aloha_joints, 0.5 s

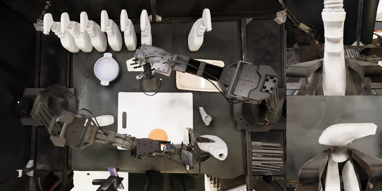R joints -21 36 -26 0 78 -122, 183 25 88, 2 2 -100, -21 98 2, 30. L joints -18 45 -15 140 29 -142, -150 -237 149, 2 -100 -9, -100 -1 -6, 37. Camera 2 -16 856, 7 7 -100, 1 -100 -7
[-0.313, 0.793, -0.269, 2.442, 0.513, -2.471, 0.64, -0.371, 0.625, -0.451, -0.001, 1.363, -2.126, 0.52]

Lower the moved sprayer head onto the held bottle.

[-0.294, 0.653, 0.102, 2.736, 0.779, -2.696, 0.00, -0.464, 0.472, -0.407, 0.277, 1.542, -2.192, 0.00]
